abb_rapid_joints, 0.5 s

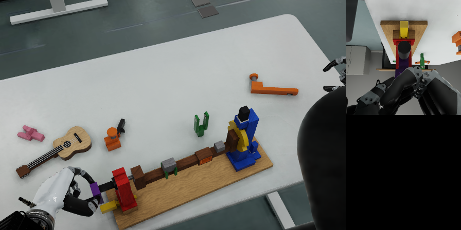R joints 61 -75 -18 95 -24 -33 32, 442 -318 204, 43 90 -7, 89 -41 20, 40, tips -46 119 180, -50 180 197, -52 124 145, -72 130 134, -91 136 124. L joints 10 56 -75 -121 75 -4 22, 337 245 135, 13 -85 -51, 99 16 -1, 27, tips 52 112 185, 55 175 196, 55 125 144, 76 130 135, 96 133 126. Camera -14 172 858, 56 -15 -82, -26 -97 0
T_ROB_R: MoveAbsJ [61.0,-75.0,-17.7,95.4,-24.2,-33.3,32.4], vmax, fine, tool0;
T_ROB_R: g_MoveTo 40.4;
T_ROB_R: Set_thumb [-46.5,119.1,179.8];
T_ROB_R: Set_index [-50.3,180.0,196.5];
T_ROB_R: Set_middle [-52.4,124.5,144.9];
T_ROB_R: Set_ring [-71.6,130.1,133.8];
T_ROB_R: Set_little [-90.9,136.1,123.7];
T_ROB_L: MoveAbsJ [9.7,56.1,-74.6,-120.6,74.9,-4.2,21.8], vmax, fine, tool0;
T_ROB_L: g_MoveTo 26.5;
T_ROB_L: Set_thumb [51.6,111.7,185.4];
T_ROB_L: Set_index [55.0,175.2,196.3];
T_ROB_L: Set_middle [55.1,125.0,144.0];
T_ROB_L: Set_ring [75.9,129.7,135.3];
T_ROB_L: Set_little [96.2,133.3,126.4];

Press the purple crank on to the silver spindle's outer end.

T_ROB_R: g_MoveTo 43.3;
T_ROB_R: Set_thumb [-46.4,119.7,179.6];
T_ROB_R: Set_index [-50.4,179.8,196.6];
T_ROB_L: MoveAbsJ [7.3,54.2,-72.7,-121.6,75.8,-4.3,24.5], vmax, fine, tool0;
T_ROB_L: g_MoveTo 0.0;
T_ROB_L: Set_thumb [51.6,111.1,185.4];
T_ROB_L: Set_index [54.9,175.6,196.3];
